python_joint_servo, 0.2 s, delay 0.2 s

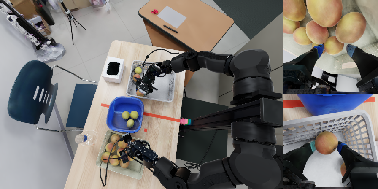R joints 46 24 -70 27 3 39 16, 374 -131 31, 30 50 -81, 95 -26 19, 50. L joints -50 -27 69 46 -32 -24 61, 351 244 46, 11 25 -96, -78 -58 -24, 62. Camera 314 132 850, 6 -29 -95, -98 -20 0
right.servo_j([0.796, 0.422, -1.216, 0.469, 0.049, 0.677, 0.280])
right.gripper.move(0.050)
left.servo_j([-0.866, -0.475, 1.206, 0.805, -0.565, -0.415, 1.061])
left.gripper.move(0.062)

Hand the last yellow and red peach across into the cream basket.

right.servo_j([0.708, 0.706, -1.047, 0.996, 0.586, 0.783, -0.230])
right.gripper.move(0.018)
left.servo_j([-0.775, -0.804, 1.084, 1.337, -0.723, -0.428, 0.989])
left.gripper.move(0.078)
